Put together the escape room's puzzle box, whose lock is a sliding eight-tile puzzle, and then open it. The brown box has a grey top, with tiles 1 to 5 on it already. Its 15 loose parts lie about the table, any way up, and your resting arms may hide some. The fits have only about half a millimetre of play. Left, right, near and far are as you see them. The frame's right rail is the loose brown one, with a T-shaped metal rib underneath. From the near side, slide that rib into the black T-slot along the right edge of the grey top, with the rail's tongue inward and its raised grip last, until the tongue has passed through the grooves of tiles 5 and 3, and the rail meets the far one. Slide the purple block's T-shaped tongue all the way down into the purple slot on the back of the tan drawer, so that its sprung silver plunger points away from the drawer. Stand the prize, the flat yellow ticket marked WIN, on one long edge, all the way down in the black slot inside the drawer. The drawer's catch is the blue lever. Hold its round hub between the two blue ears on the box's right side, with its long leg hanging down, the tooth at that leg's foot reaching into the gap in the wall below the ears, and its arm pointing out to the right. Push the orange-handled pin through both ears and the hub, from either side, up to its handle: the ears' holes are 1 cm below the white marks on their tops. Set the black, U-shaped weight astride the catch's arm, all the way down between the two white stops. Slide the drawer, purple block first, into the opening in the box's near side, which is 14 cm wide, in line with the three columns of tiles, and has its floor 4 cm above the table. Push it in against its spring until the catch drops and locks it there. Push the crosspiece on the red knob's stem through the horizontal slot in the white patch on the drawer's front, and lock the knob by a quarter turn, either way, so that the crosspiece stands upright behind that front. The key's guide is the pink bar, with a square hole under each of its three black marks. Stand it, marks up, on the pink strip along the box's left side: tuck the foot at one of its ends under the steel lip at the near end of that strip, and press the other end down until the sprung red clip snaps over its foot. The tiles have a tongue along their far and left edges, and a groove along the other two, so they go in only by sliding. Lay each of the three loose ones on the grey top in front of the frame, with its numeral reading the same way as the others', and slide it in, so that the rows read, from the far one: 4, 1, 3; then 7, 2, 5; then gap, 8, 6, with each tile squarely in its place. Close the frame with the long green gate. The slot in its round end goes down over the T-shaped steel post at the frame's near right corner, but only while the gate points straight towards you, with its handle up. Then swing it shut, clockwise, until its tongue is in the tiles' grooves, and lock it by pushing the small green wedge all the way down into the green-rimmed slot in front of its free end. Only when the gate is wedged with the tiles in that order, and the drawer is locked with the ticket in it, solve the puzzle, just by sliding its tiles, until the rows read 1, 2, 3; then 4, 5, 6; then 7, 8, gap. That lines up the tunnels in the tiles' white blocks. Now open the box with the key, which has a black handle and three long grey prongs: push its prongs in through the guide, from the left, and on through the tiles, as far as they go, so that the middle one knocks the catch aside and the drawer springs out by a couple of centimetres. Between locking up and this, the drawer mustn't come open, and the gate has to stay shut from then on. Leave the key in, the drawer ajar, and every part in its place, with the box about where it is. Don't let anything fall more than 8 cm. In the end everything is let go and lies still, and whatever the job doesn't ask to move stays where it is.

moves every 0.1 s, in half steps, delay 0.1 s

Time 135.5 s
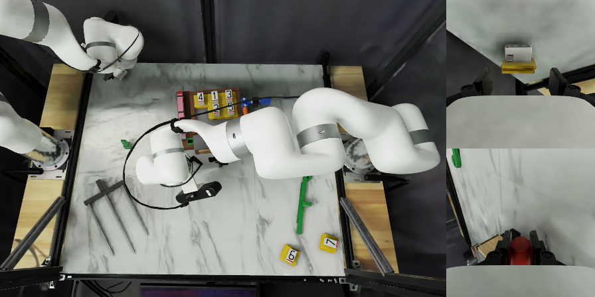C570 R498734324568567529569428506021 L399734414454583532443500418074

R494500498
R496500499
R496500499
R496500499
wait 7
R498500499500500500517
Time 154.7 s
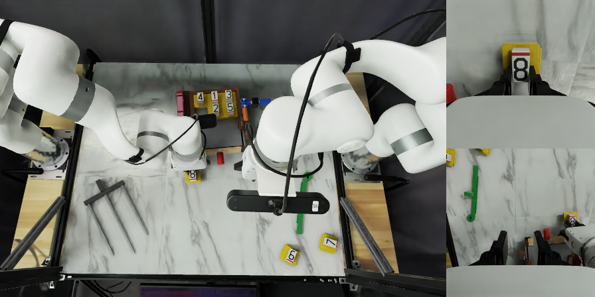C570 R520666295500600501600500500031 L472738318500600500400500490020

L500508500
L500506500
hold
hold
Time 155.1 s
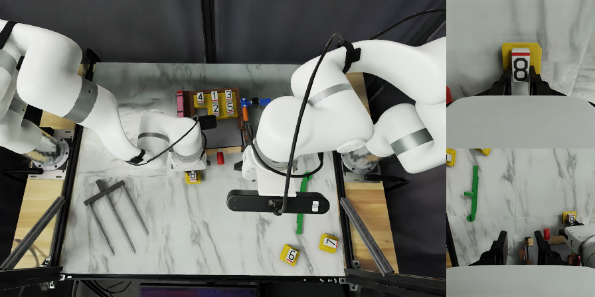C570 R520666295500600501600500500031 L472740318499600500400499490020

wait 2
L500510500
L500518500
L498518499
L498512499
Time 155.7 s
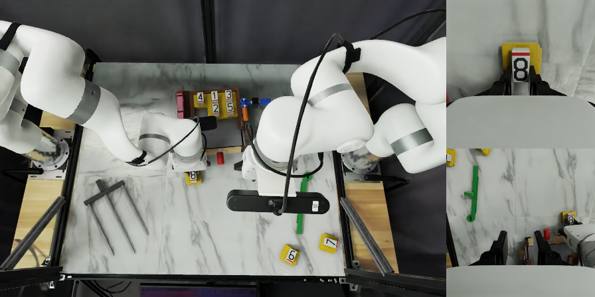C570 R520666295500600501600500500031 L472742318500600500401500490020

L500504500501500498514
L500500500501500498513
L498498499500500500511
hold
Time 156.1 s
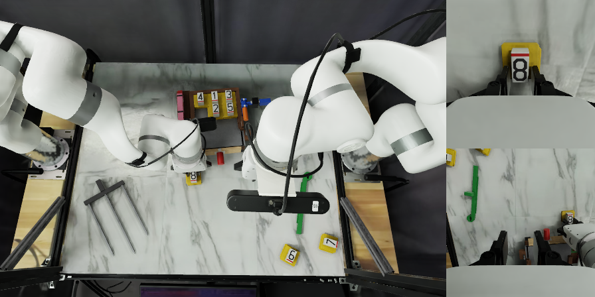C570 R520666295500600501600500500031 L472743318500600500400500490028

hold
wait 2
R508512495496494499500 L500484500
R517522489495488496500 L500468500
R532538482494480493500 L485452505
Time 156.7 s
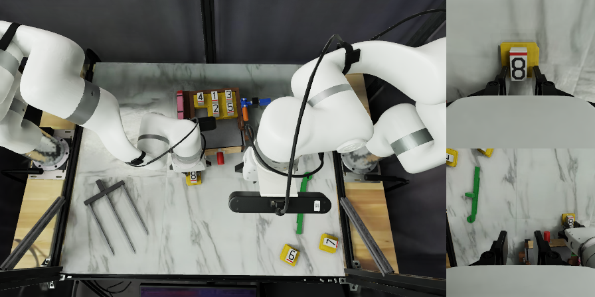C570 R521668294501600499600499504031 L472741317500600500400500490031

R544548474490472492500 L469444510
R562568465487464489512 L431442519
R571580458485456488512 L403444526
R576588456486454486509 L386446530
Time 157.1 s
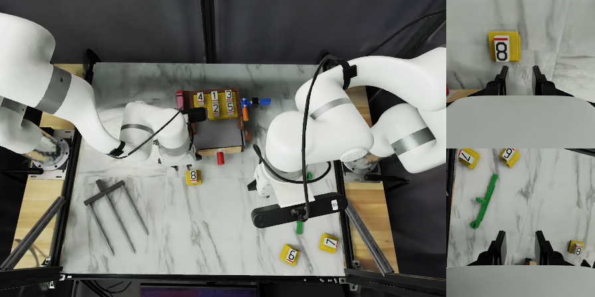C570 R529676289507599492597495523035 L465731319500600500400500490031

R577590454484452486500 L386446530
R579590455484452486500 L384450529
R580590457485454484500 L384454529
R579590459484454486500 L383456529
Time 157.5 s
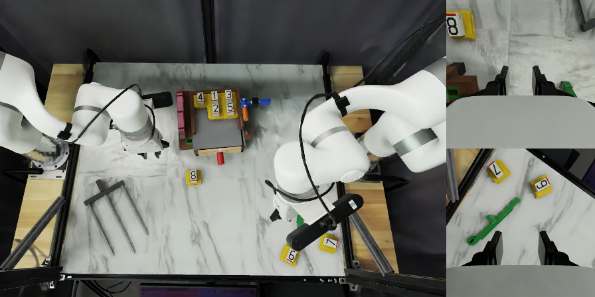C570 R546696277522596484579492561043 L439719326500600500400500490031

R580590462484454486500 L385458528
R584588463485452484500 L401462525
R584588463486454486500 L415466522
R572578467488460487500 L439474516
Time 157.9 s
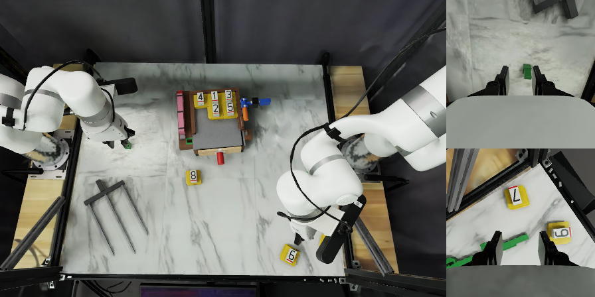C570 R561712269536591482555495584043 L419711331499600500400499490031

R563566474490466488500 L457480512
R543550482494478493500 L469486508
R532538488497488497500 L478490507
R520526492499494497500 L490496505
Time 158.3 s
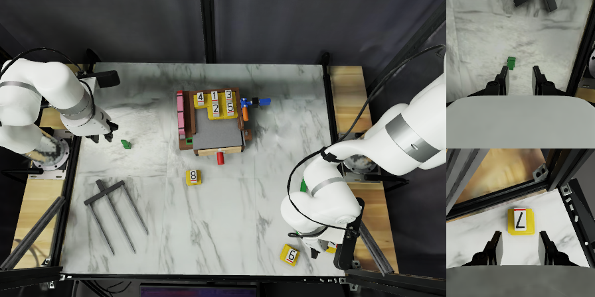C570 R574726263547587484532500595043 L408706334500600500400500490031

R513522499
R505512498
R504504500
hold
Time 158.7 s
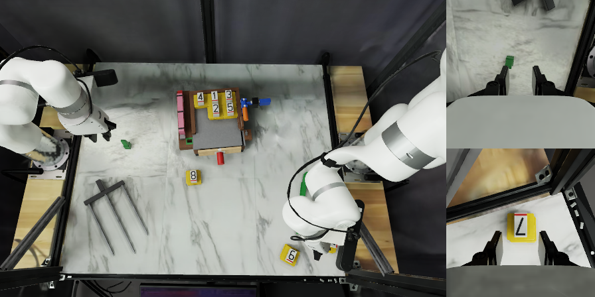C570 R576730262548586485530500595043 L407706334500600500400500490031

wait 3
R506516496
R513532494
R522538498
R522538498
